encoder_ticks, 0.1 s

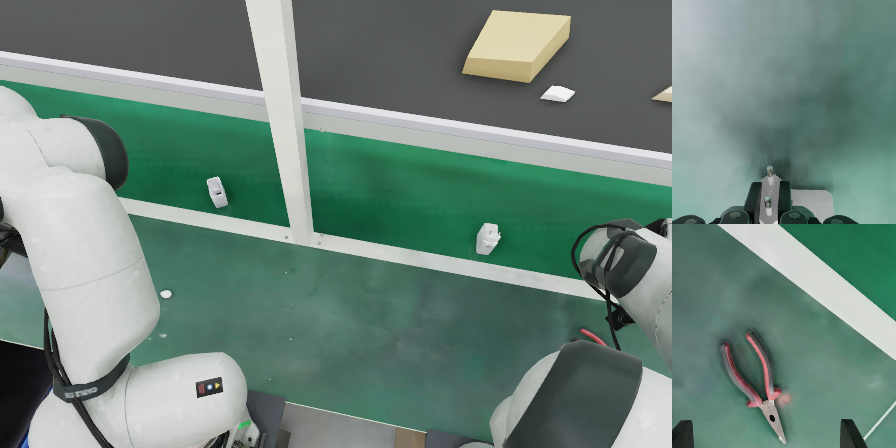R joints -61 -22 35 -160 4 146 -68, 330 -481 174, 0 -19 -98, 59 -79 16, 89. L joints 26 49 43 -105 -42 97 3, 262 647 21, -2 -61 -79, 100 -4 0, 14. Camera 5 15 950, 46 9 -89, 20 -98 0
1349,1795,2444,233,2094,3708,1274,89,2341,2600,2532,857,1566,3150,2080,14

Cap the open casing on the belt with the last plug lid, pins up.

1349,1795,2444,233,2094,3708,1274,89,2337,2588,2538,852,1573,3144,2079,0
